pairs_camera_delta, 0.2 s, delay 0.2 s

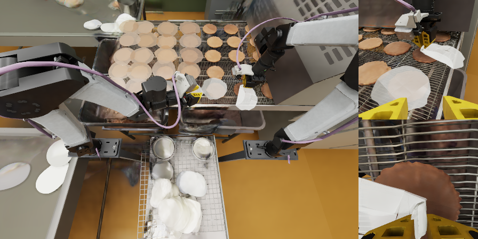R 322 -169 615, -11 40 91, 3 -91 40, 8. L 73 -112 505, 92 -29 28, 38 86 -34, 28. Camera 926, 0 -36 -93

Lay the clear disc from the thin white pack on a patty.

R: position x=+3 y=-43 z=+26 rotation rx=+1.7 ry=+3.3 rz=-2.1 grip=-4 | L: position x=+0 y=+0 z=+0 grip=+1
